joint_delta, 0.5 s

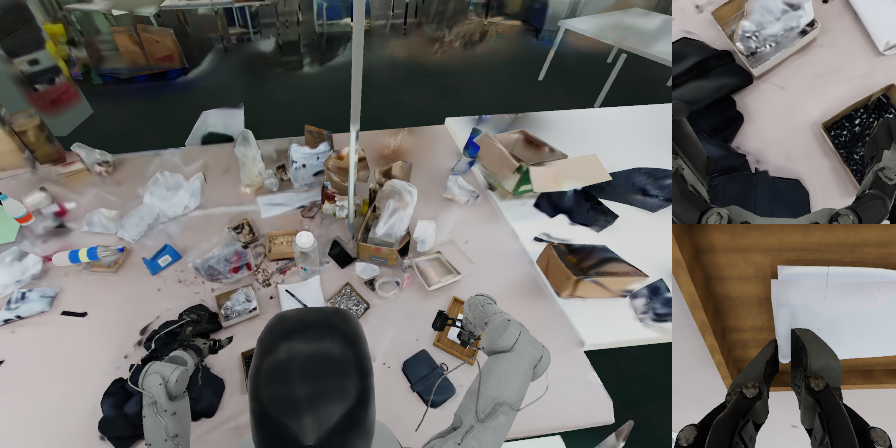R joints 21 -46 -79 -61 -8 -37 17, 417 -522 26, 3 -2 -100, 81 -58 3, 8. L joints 88 -74 -112 -117 58 -26 -64, 453 350 190, 77 -20 -61, -27 -96 -2, 120. Camera -62 -44 1230, 68 -3 -73, -8 -100 -3

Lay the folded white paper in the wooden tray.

R501499501500498501499492
